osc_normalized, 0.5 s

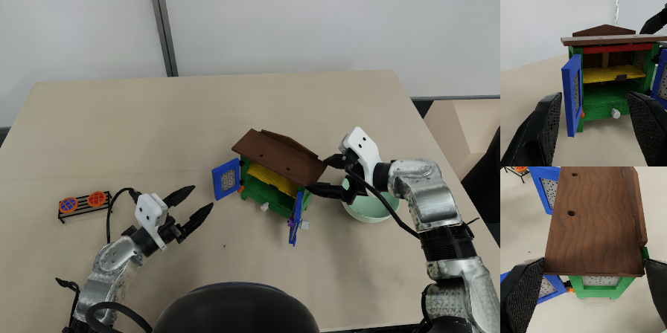R 389 -147 186, 45 74 -50, 83 -55 -7, 73. L 352 76 165, 69 -72 8, -72 -69 0, 49. Camera 19 2 671, 63 -3 -78, -2 -100 2

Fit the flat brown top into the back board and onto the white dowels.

[0.000, 0.002, -0.018, -0.052, -0.065, -0.001, 0.20, 0.000, 0.000, 0.000, 0.000, 0.000, 0.000, -0.22]
